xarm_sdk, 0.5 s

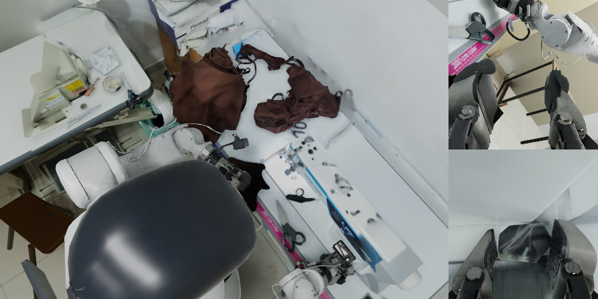R 464 -303 19, 82 -17 -55, -6 -97 22, 46. L 324 87 139, 26 -97 -4, -48 -17 86, 41. Camera 128 -78 1167, 20 28 -94, 82 -58 0
right.set_servo_cartesian([463.9, -302.8, 18.5, 158.0, -53.9, 14.5])
right.set_gripper_position(327)
left.set_servo_cartesian([324.0, 87.3, 138.8, 93.0, -30.1, 13.3])
left.set_gripper_position(288)

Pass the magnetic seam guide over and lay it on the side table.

right.set_servo_cartesian([465.6, -303.0, 37.0, 157.1, -54.7, 15.5])
right.set_gripper_position(176)
left.set_servo_cartesian([323.9, 87.2, 138.8, 93.0, -30.1, 13.3])
left.set_gripper_position(280)
